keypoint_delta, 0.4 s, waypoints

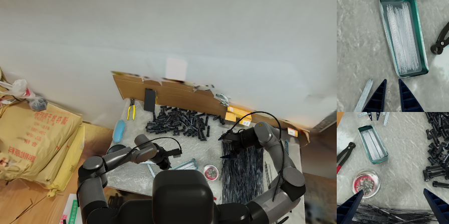R 311 1141 417, -59 81 0, 0 0 100, 98. L 28 1253 351, 46 89 -6, 23 -18 -96, 18. Camera 1313, 1 87 49, 100 -2 0

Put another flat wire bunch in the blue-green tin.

R500500500500500504500500495 L348497530481511501502498515
